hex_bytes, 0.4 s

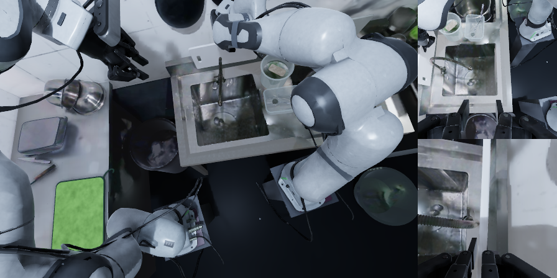R -20 783 658, -30 93 22, -13 -27 96, 10. L -224 432 315, 39 92 5, 11 1 -99, 40. Camera 1024, -12 96 27, 99 12 0

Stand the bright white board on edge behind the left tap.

7777E89F484E7FC812FFD8008008008008008008B6
